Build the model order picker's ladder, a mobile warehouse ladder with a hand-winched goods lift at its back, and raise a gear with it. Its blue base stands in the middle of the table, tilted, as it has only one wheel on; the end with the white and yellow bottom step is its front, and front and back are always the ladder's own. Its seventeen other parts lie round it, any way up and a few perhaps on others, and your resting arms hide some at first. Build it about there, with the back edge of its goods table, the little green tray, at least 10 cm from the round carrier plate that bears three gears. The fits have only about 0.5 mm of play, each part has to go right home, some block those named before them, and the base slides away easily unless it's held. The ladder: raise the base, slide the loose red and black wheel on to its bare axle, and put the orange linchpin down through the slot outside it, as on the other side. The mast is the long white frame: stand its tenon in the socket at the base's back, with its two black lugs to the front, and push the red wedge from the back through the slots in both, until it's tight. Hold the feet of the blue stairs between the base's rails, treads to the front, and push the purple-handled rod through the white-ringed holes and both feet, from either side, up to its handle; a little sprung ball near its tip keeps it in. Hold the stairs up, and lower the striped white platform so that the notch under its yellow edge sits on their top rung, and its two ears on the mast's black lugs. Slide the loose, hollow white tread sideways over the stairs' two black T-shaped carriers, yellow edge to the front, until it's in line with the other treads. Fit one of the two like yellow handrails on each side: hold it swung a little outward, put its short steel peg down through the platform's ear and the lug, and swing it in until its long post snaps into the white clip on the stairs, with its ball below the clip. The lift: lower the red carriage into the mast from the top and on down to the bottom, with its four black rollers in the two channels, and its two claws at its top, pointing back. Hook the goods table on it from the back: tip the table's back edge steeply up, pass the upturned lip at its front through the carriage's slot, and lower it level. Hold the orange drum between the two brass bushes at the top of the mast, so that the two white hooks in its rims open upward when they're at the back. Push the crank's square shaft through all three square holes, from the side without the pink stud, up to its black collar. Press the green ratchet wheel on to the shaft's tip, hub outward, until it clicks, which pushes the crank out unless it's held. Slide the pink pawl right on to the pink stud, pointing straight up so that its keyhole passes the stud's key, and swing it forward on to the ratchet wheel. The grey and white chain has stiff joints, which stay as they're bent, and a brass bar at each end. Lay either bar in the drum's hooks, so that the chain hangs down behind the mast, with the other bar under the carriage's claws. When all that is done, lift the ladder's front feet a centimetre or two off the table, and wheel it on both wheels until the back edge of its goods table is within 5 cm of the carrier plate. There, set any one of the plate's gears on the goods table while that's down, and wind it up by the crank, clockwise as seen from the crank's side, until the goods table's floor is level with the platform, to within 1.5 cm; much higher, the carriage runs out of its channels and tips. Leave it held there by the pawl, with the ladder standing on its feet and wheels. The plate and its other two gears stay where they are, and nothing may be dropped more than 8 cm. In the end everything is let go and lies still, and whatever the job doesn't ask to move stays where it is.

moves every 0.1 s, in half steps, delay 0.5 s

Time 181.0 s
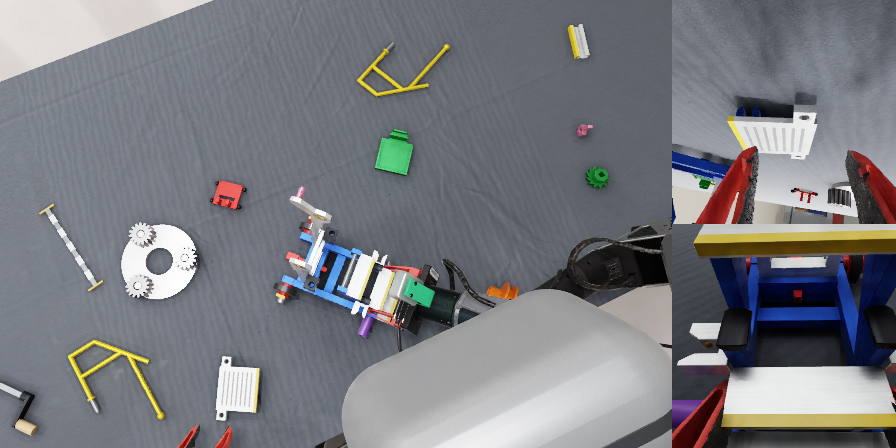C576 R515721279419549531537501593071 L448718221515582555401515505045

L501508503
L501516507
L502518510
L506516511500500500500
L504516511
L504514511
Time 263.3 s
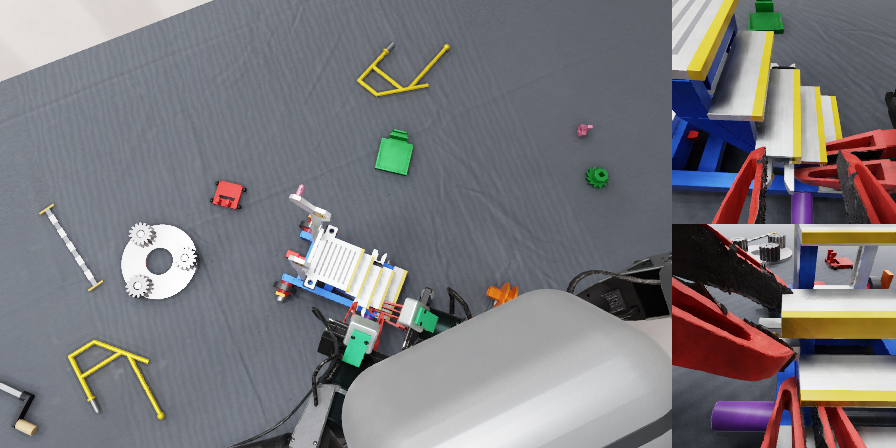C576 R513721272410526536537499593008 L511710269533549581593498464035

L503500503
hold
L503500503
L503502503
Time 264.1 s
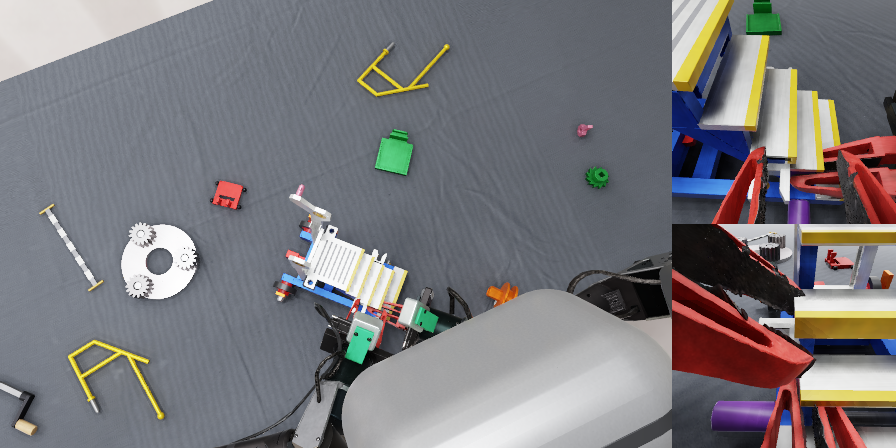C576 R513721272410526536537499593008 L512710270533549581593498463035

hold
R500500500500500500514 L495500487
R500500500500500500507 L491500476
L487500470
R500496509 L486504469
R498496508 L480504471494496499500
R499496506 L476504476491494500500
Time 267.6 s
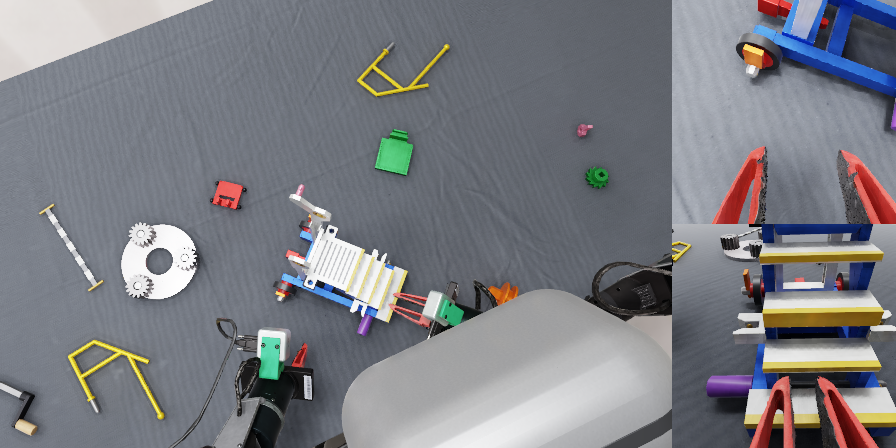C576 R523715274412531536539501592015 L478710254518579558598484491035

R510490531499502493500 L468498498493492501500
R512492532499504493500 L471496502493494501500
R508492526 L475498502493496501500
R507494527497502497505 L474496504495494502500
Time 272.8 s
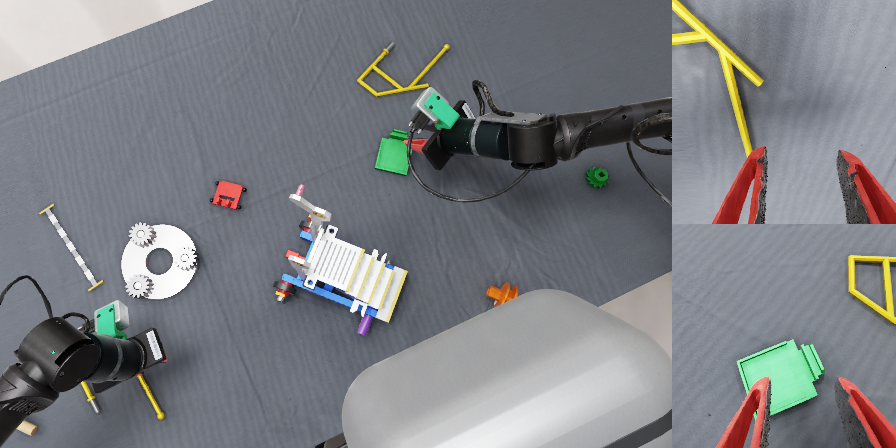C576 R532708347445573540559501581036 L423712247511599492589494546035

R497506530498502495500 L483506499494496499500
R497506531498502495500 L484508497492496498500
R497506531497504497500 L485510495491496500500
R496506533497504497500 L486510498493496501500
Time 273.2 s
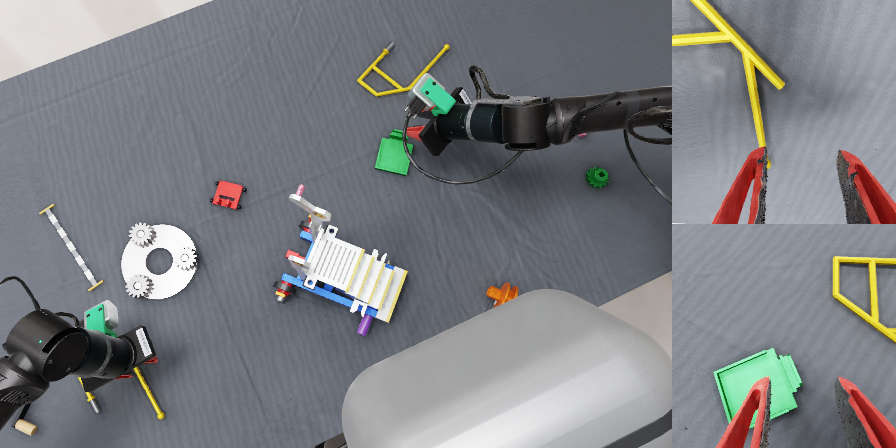C576 R532709353448576539560501580036 L419713246511599487587496549035

R497506531 L486510496492496498500
R497506531497504497500 L487512494492496498500
R498508528497504497500 L487512494494496499500
R496506529497502497500 L494512493
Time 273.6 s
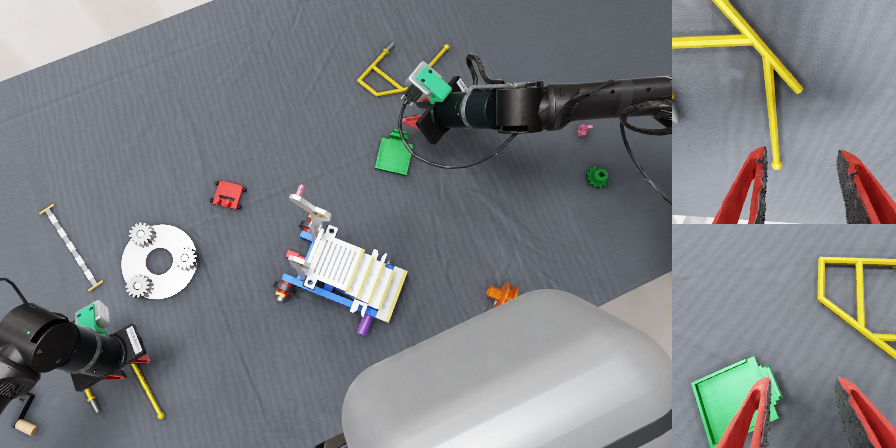C576 R532711359451578538562500579036 L415714246512598483585499552035

R496510529497502497500 L496514494496498498500
R495510531499504497500 L499514493496500498500
R494510528497504497500 L498514495496500500500
R494510523 L498512495
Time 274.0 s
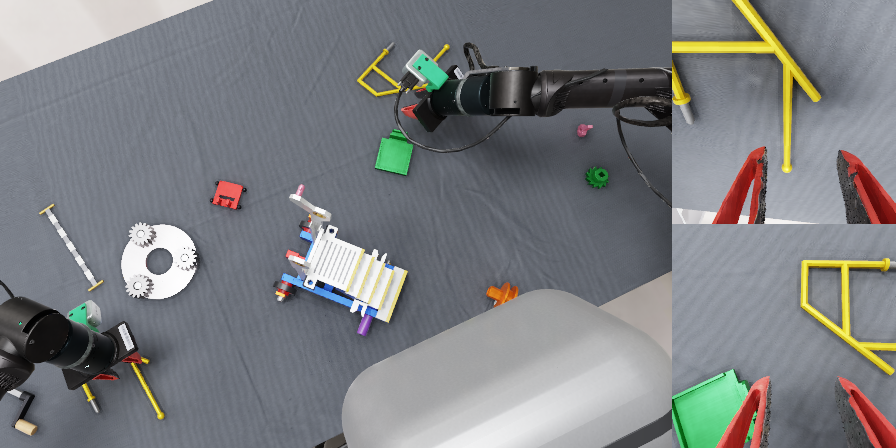C576 R532712364454580538563500578036 L412715246513597479584501555035

R494508523499502497500 L498512495496498498500
R497508521 L498512495
R495508520499502497500 L500512496
R496506518 L501510494
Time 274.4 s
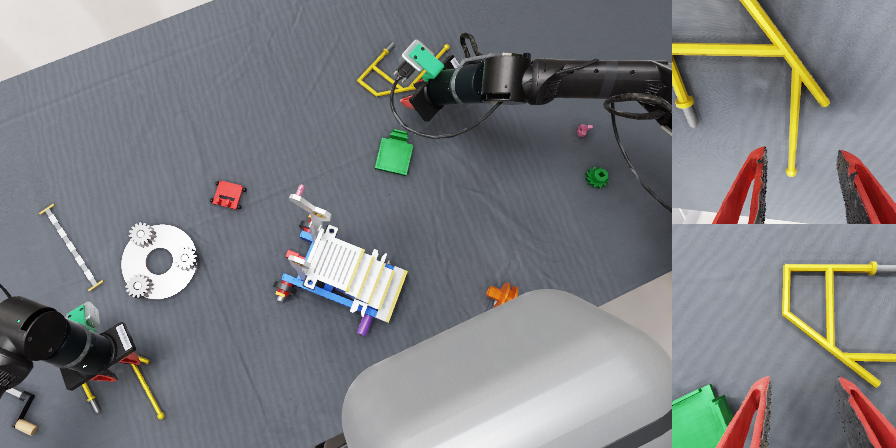C576 R532714369457582537564499577036 L411717245513596477583502555035

R496504514499502497500 L500508496
R497506512 L499506497
R495506511 L501506498
R497508512 L501504498
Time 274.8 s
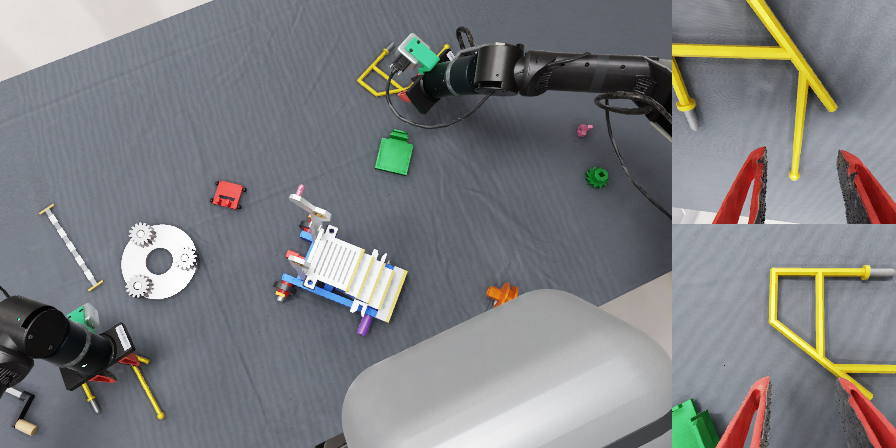C576 R531716373459583537565498576036 L410718244514596476583502556035

R498510508498502499500 L501504498
R497510507
R498508505
R498508505
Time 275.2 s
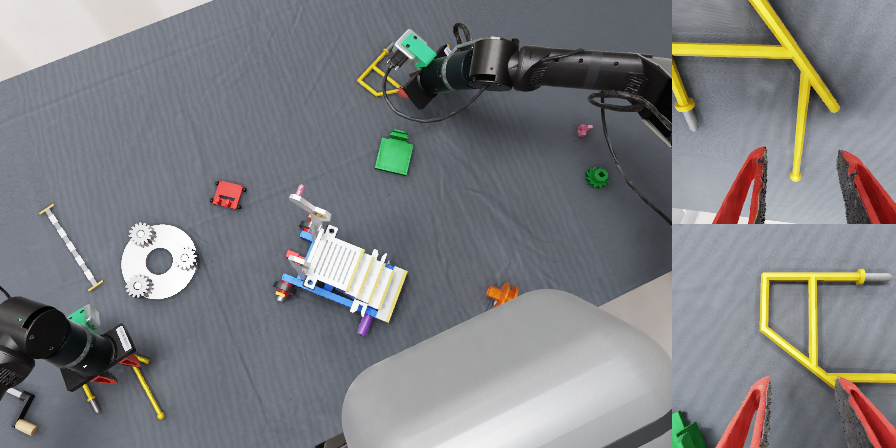C576 R531717376460584537565498576036 L410719244514596475583502556035

R498508504
R498508504
R498508504498500499500
R499510502
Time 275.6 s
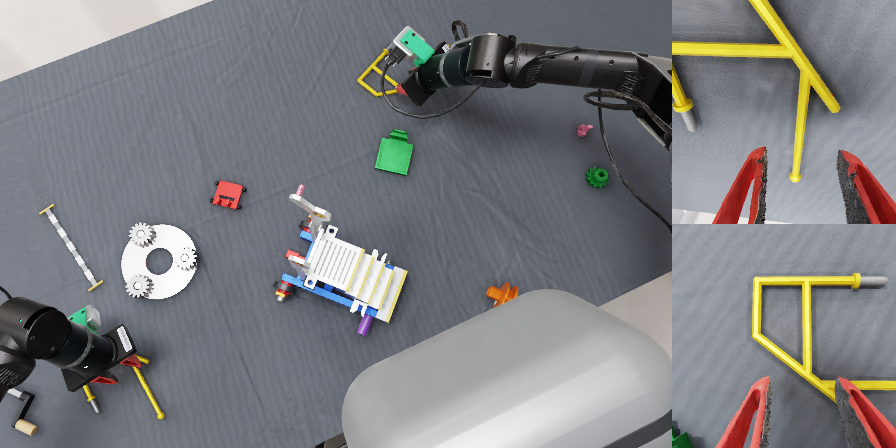C576 R530718377460584537565498576036 L410719244514596475583502556035

R499510502
R499510502
R501510503
R500510500498502499500
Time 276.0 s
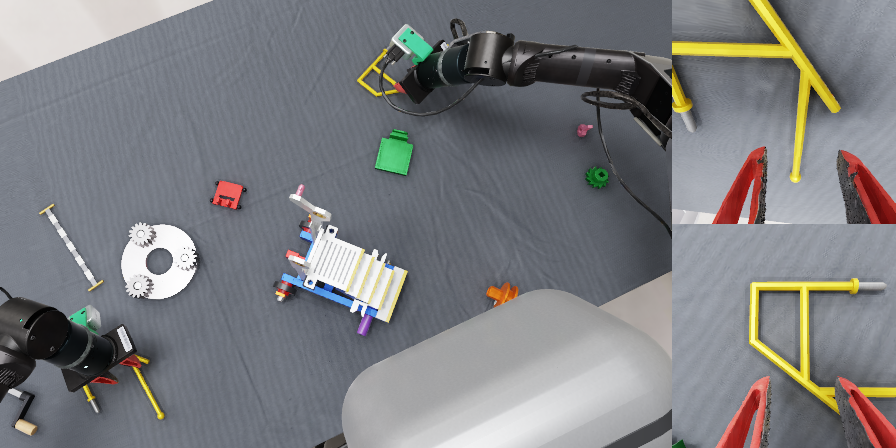C576 R530718378460584537565498576036 L410719244514596475583502556035

R500510500
R499512502
R501512503
R500512500
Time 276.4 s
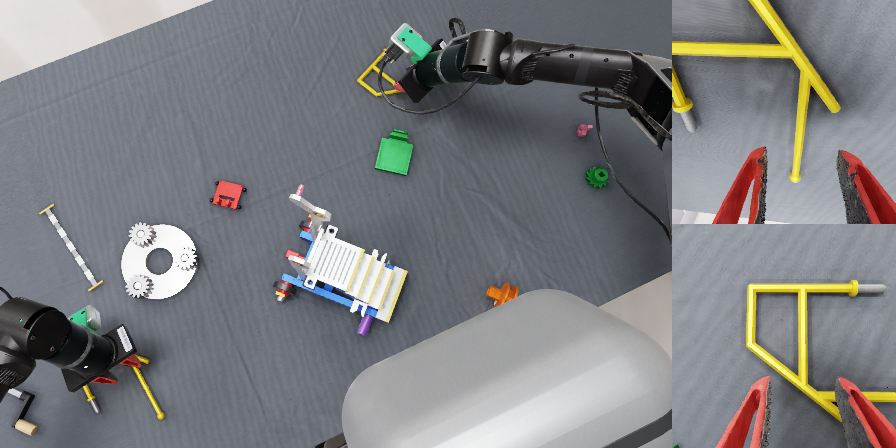C576 R530719379461584537565498576036 L410719244514596475583502556035

R500510500498502499500
R501508498
R501506498
R501506498
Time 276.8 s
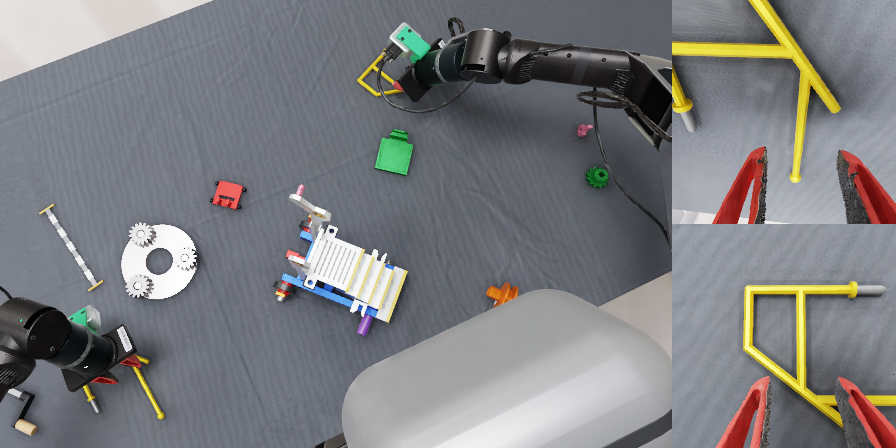C576 R529720380461584537566497575036 L410719244514596475583502556035

R501506498
R501506498
R503504499
hold
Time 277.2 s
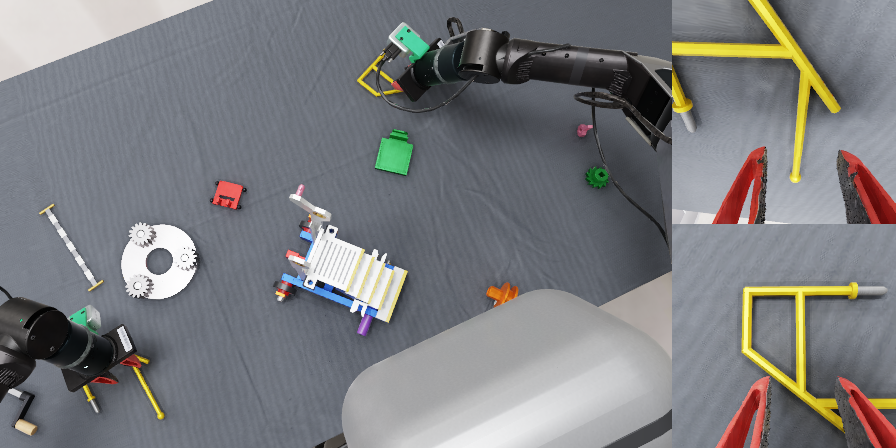C576 R529720380461584537566497575036 L410719244514596475583502556035

hold
hold
R498508504498500499483 L502510496
R495514506498500499483 L504516495
R493518506501498498490 L505520494
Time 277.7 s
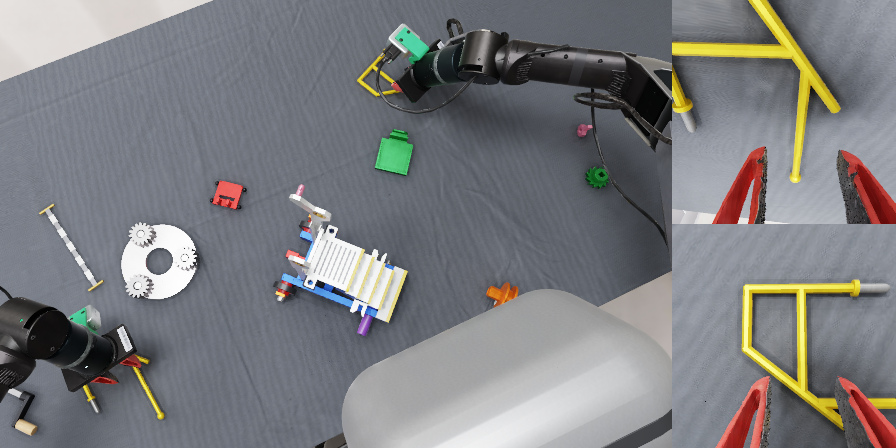C576 R529721380461585537566498575036 L410719244514596475583502556035

R489516504 L505518494
R489514504 L502518495
R491512505 L502516495
R492510503 L504514495
R495508502 L503508497
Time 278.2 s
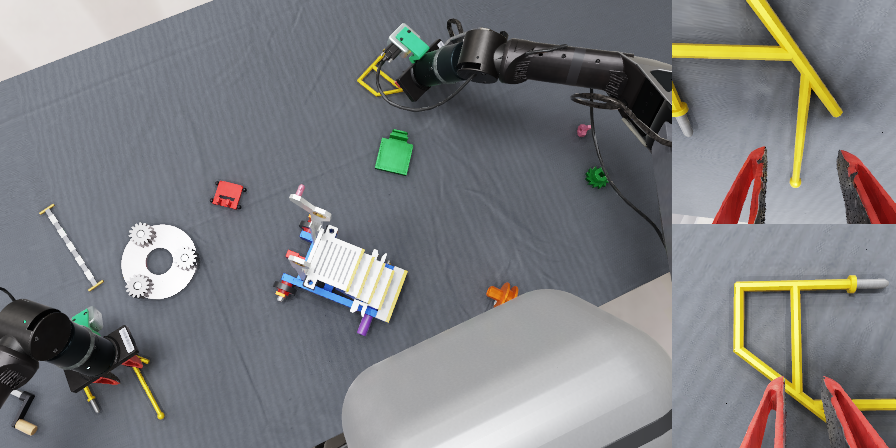C576 R529723381462585536566498575020 L411721243514596476583502556035

R495506502 L503508497
R493506501 L501508498
R493508501 L502510496
R493508501 L501510498
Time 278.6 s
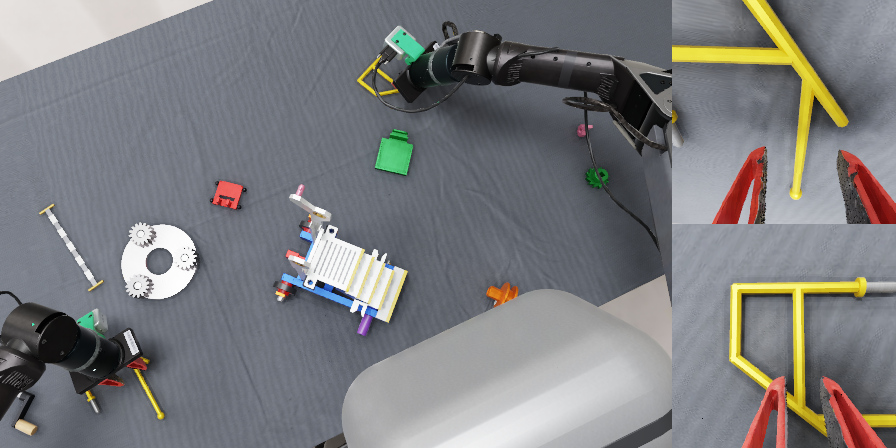C576 R528726382462585536566497575020 L411724242514596475583502556035

R495506502 L501508498
R495504502 L501506498
R495504502 L501506498
R495504502 L501506498
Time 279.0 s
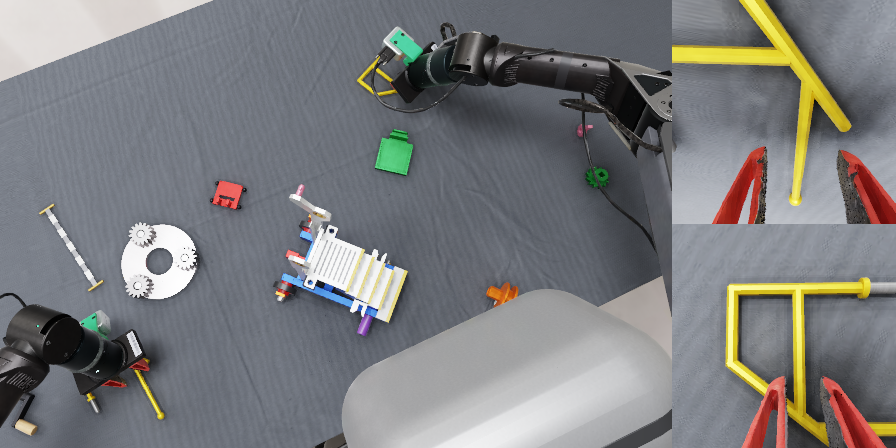C576 R528727383462585536566497575020 L412726242514596475583502556035

R493504501 L502506496
R494504499 L501506498
R496504500 L501506498
R496504500 L501504498
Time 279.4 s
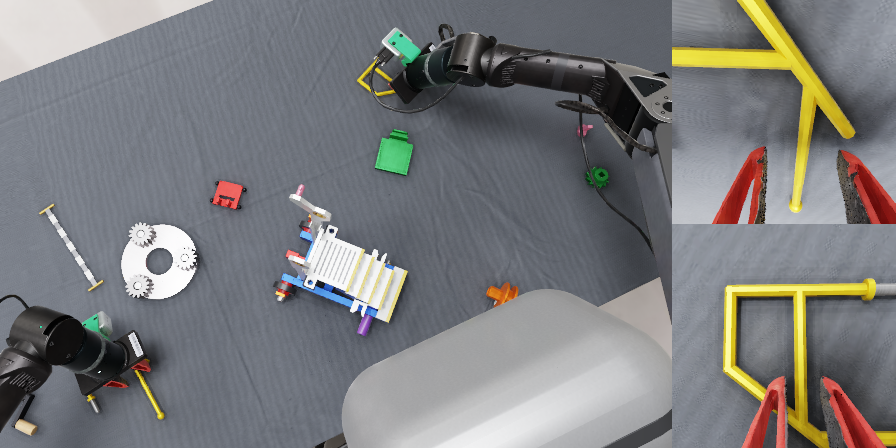C576 R527728383462585536566497575020 L412727242514596475583502556035

R497504503 L501504498
R495504502 L501506498
R495504502 L501506498
R496504500 L503506499
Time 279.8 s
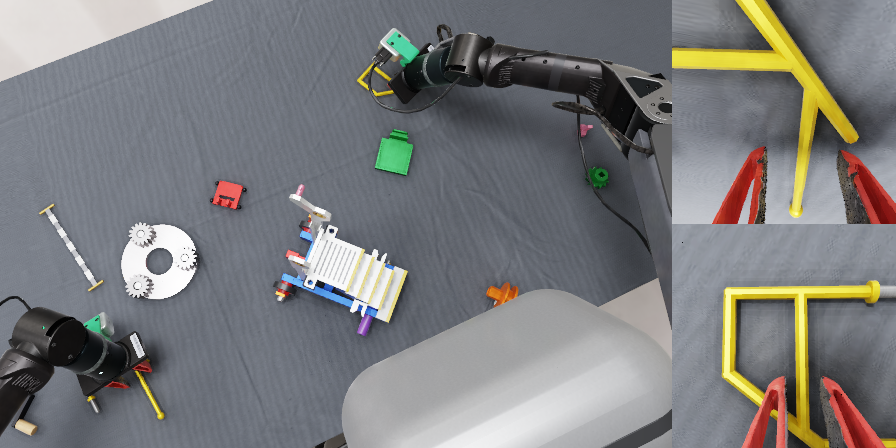C576 R527729383462585536566498575020 L412728241514596475583502556035

R496504500 L501504498
R496502500
R496502500500498500480 L500502500499500502466
R496500498500498500480 L500500500499500502466
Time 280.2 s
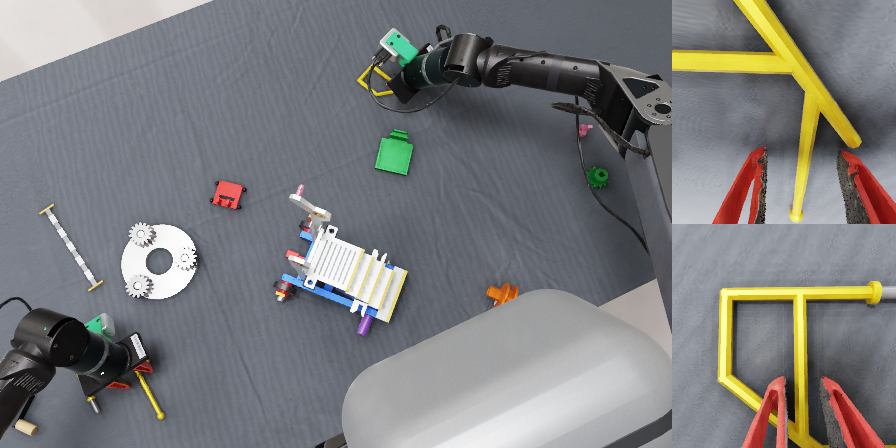C576 R526730384462585536566497575020 L412729241514596475583502556035

R498500499500500500493 L502500501500502500481
R498500499500500500494 L501500498500500500495
R498500499500500500494 L501500498500500500495
L501500498498500499495
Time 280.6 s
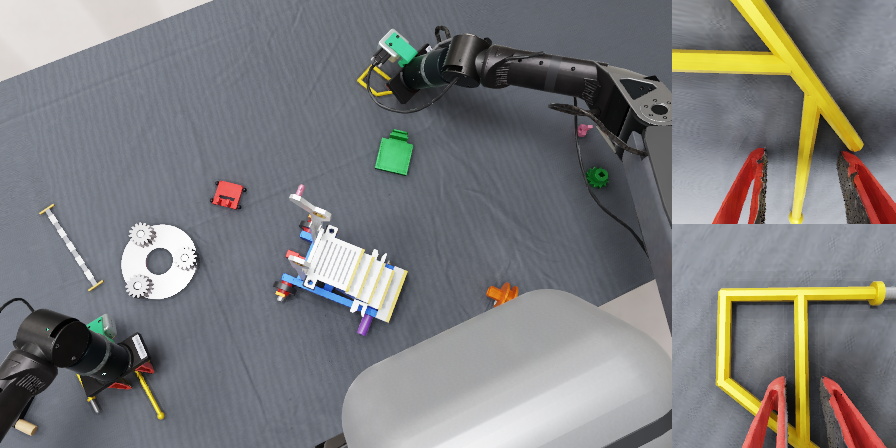C576 R526730384462585536566498575007 L412730241514596475583502556021

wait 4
R498488499 L500488500
R498476499 L500476500
R499466502 L497470503
R501458507 L497464507
R505462513 L494470504
R505468504497500501494 L501472507508502502495
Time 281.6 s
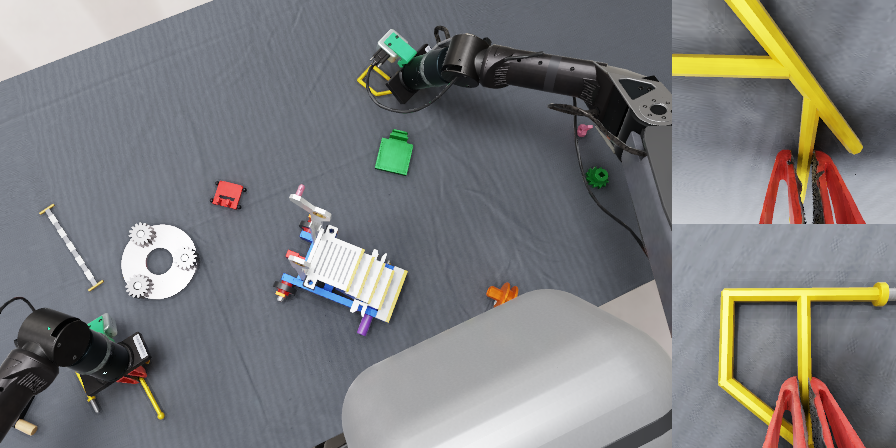C576 R526730384462585536566498575006 L412730241514596474583503555007

R504470495493500501494 L509472509511504501495
R502466496493500501494 L513470510513504501495
R501464498493500501494 L511468509513504501495
R502472501 L507474508511504501495
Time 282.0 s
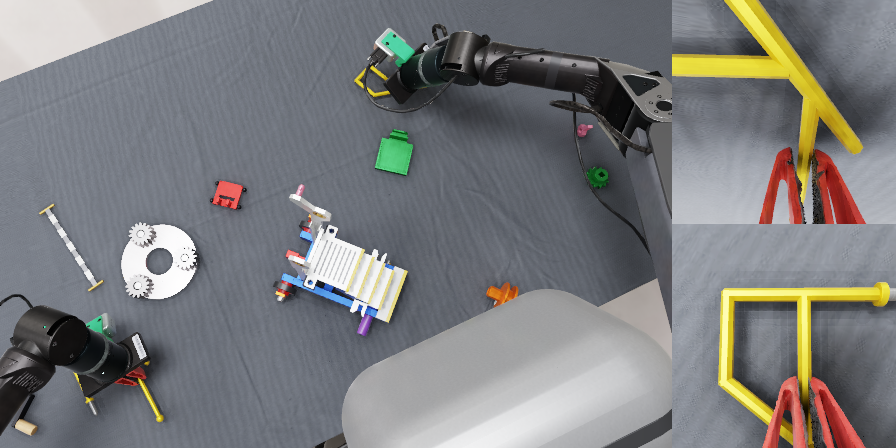C576 R525726382462586535565498576007 L413725241514595474584502555007

R501476494495498502494 L507478510511504501495
R500476485490498502493 L513478510513506501495
R499474484489498504493 L519476511515506500495
R499472484489498504493 L519476511515506500495
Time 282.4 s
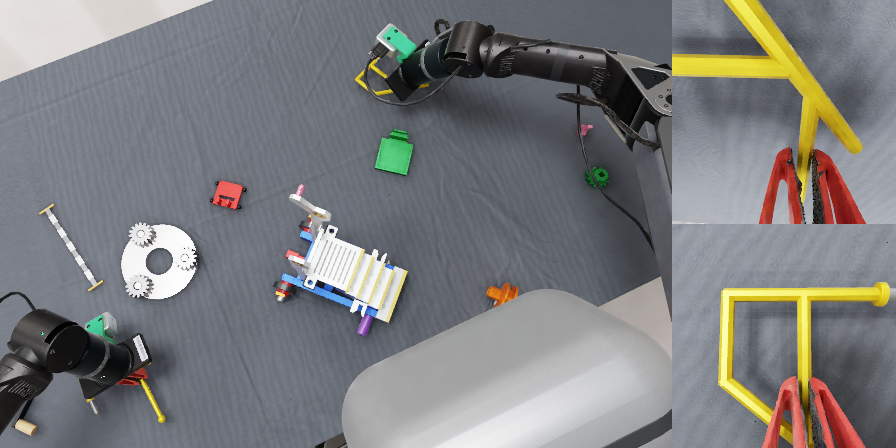C576 R524722380462588528566504575007 L417721241514597479585499552007

R499474482488498501493 L516478509514506502495
R500476487490498502493 L516480509513506501495
R498476486492496503493 L516480509513506500495
R497478483490496502493 L517480510513506500495
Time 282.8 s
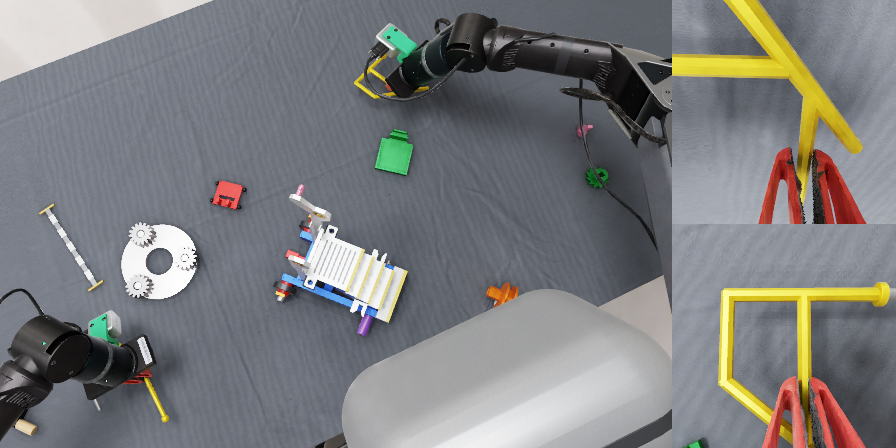C576 R523719376460589522565511576007 L420718242514598485587495548007

R498478481489496504494 L517480510513506500495
R495476482489498504493 L517482510515506500495
R498478481490498502493 L517482510515506500495
R498478481492496503493 L518482508513506500495
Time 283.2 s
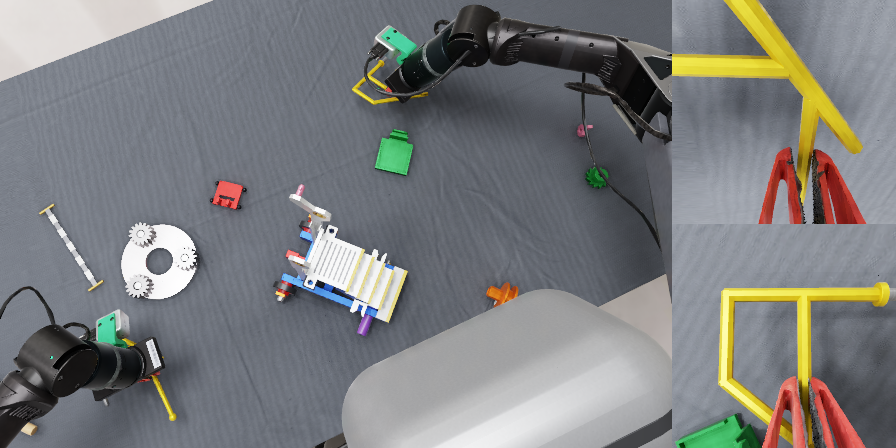C576 R522717371458590513563518575007 L424715244513599492589492544007

R498482490495496502493 L512486508509504500495
R500482491494498504494 L512486508511504501495
R498480486491498505494 L515484511513504501495
R497478483491496505494 L518482508513506501495
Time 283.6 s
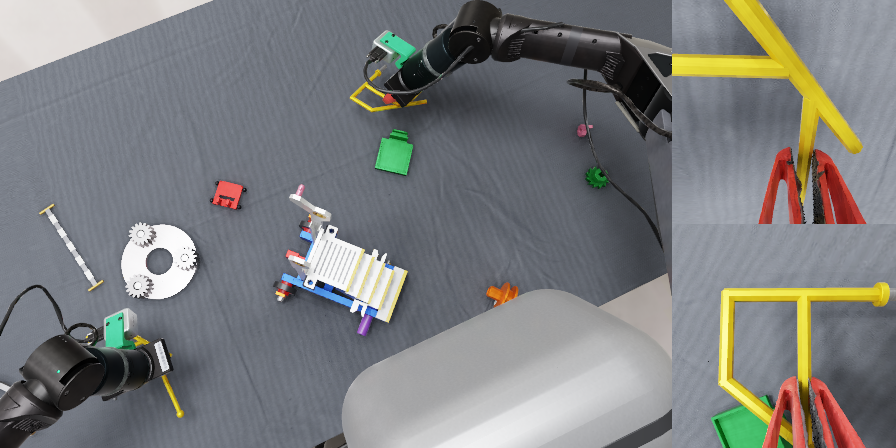C576 R521714365457590504561526574007 L428712245514599500591488539007

R498478481492496503493 L519484511513506500495
R496478480491496505494 L519484511513506500495
R497478479489496504493 L518484508513506500495
R499482488494498504494 L515486507511504501495
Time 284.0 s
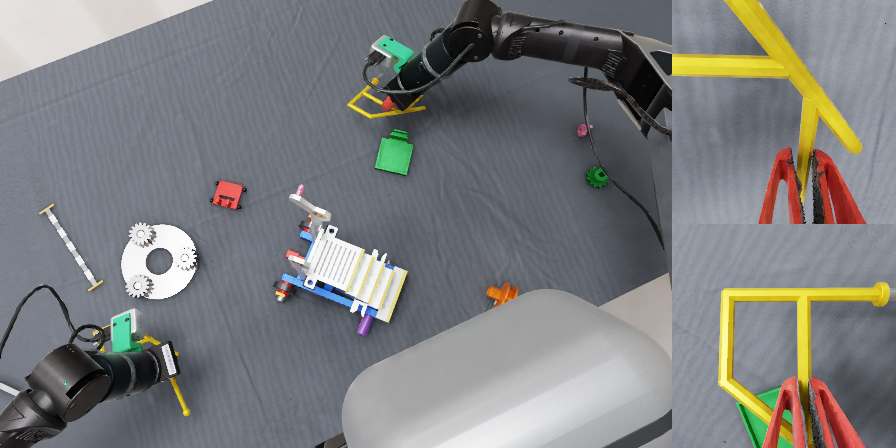C576 R520713361455589497559533574007 L431710246514599505592485535007

R499482488494498504493 L515486507511504501495
R499480484492496503494 L517486510512506499495
R496478480491496505493 L520486509513506500495
R494476480491496505494 L518486508513506500495
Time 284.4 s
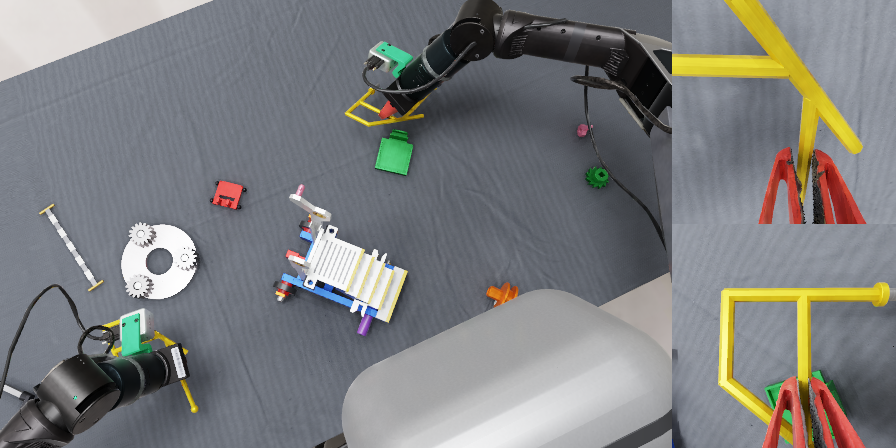C576 R519710355453587488556540572007 L435708247515598512594482530007

R497478479491496505493 L522486506512508499495
R496478480491496505493 L522486506512506499495
R500482487494496504493 L517490506511504501495
R500480487494496504493 L517490506511506501495
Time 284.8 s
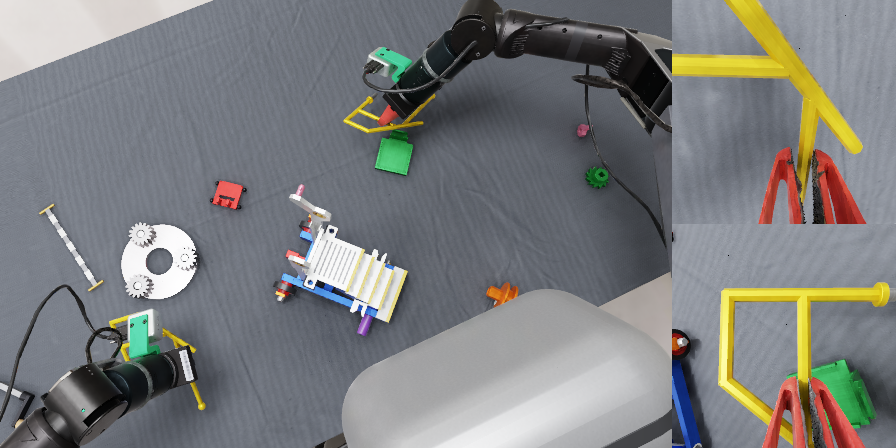C576 R518708351451585481554546571007 L439706248515597519595480525007

R498478481491496505494 L520490505512506499495
R496478480490496507493 L524488505512506499495
R496478480490496507493 L522490504512506499495
R498478479491496505493 L523488506512508499495
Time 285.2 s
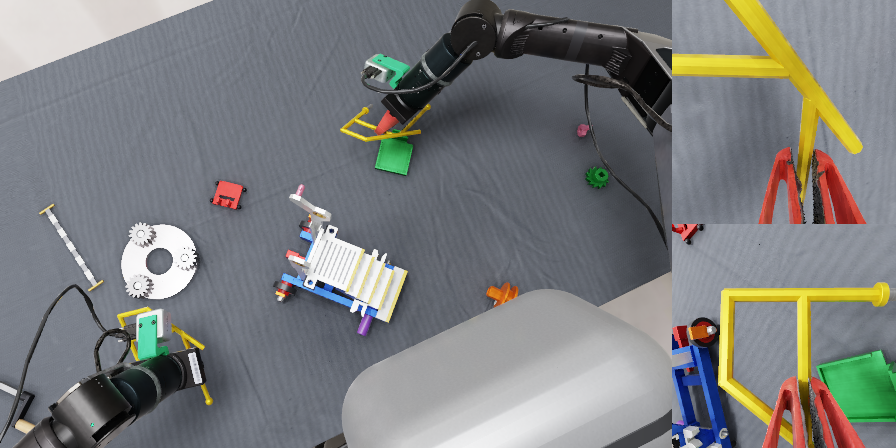C576 R517706346450583474551552569007 L442704250516595525596479520007

R498480479491496505493 L522488506512506499495
R500482487494496504493 L518490504509504500495
R500482485494496504494 L521492503509506500495
R498480481491496505494 L522490506512506499495
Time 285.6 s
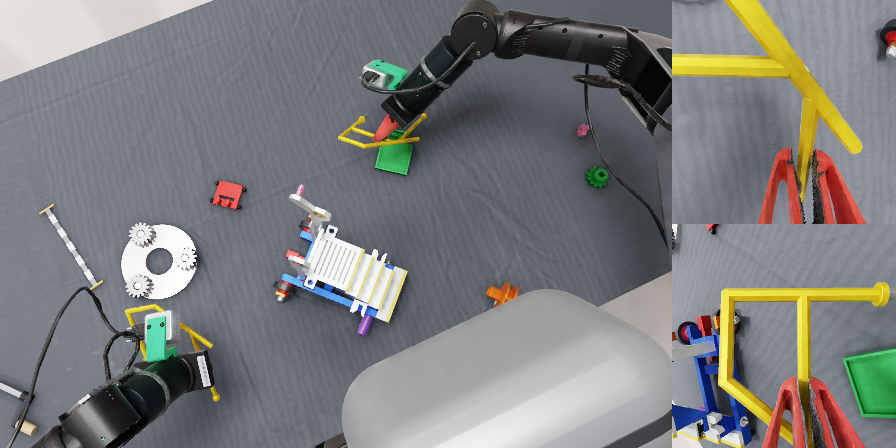C576 R515703341448578466547559566007 L446702251518593531596477514007

R497478477490496507494 L526490505512508497495
R497478479490496507493 L526490505512508499495
R497480477489496506494 L524490505512506499495
R499482478489496506493 L527488504512508499495
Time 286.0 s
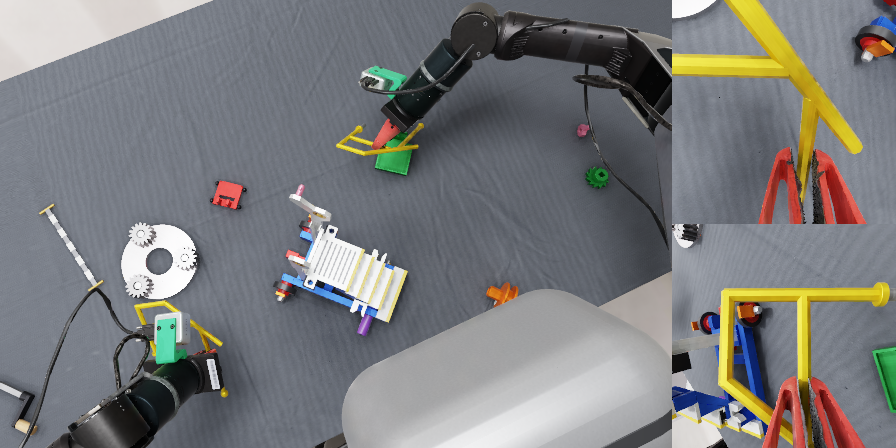C576 R515701336447575460544564563007 L450701252518591536597477509007

R500486485494496504493 L521492503508506497495
R499486484494496504494 L521492503510506498495
R498482479490496507493 L523490506512506499495
R498480475489496506493 L529488504512508499495
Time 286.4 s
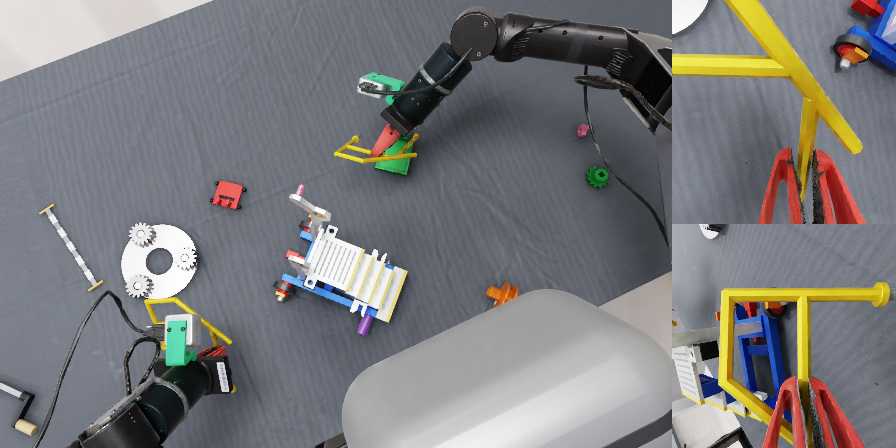C576 R514697331445569453540571559007 L454699253521588543597476503007

R498482475489496506494 L528488506512508499495
R500482476489496506493 L531488505512508497495
R500482476489496506494 L531490505512508497495
R500482476488496508494 L531490505512508497495
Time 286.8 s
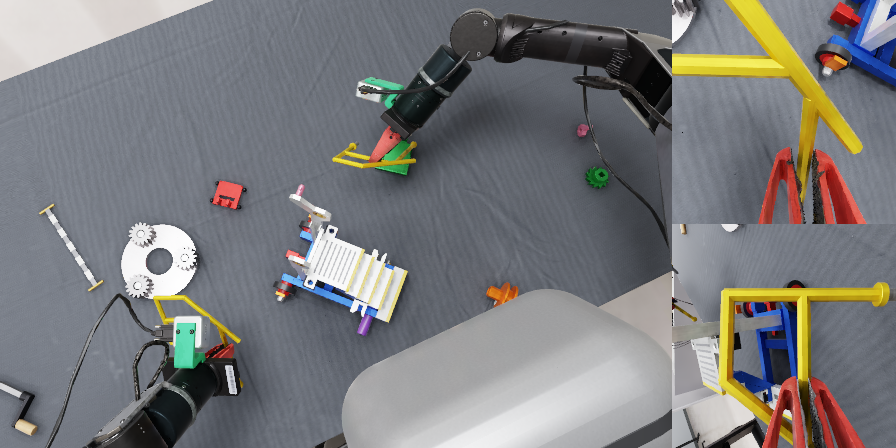C576 R513694327444564448535575555007 L457698254523585547597475498007

R500482476488496508493 L531490505514508498495
R502482477489496506494 L531490503514510498495
R502480477489496506493 L534490502512510499495
R500480476488496508493 L533488504512508499495
